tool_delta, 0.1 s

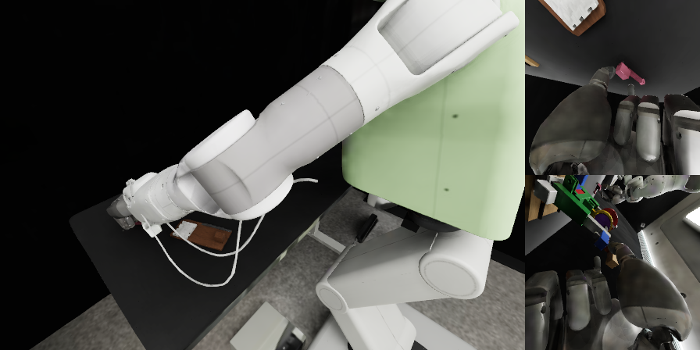R 62 407 910, -75 24 -61, 63 -1 -78, 30, tips -46 -77 197, -44 -114 198, -24 -79 96, -4 -83 91, 16 -88 80. L -352 515 519, -9 96 28, -99 -10 4, 42, tips -47 69 199, -46 120 199, -25 76 99, -5 79 94, 14 82 85. Camera 564, 0 57 82, 100 0 0

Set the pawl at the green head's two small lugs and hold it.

R500500500500500500503t500500500i500500500 L501500507500500500503t500501500i500499500r500500500
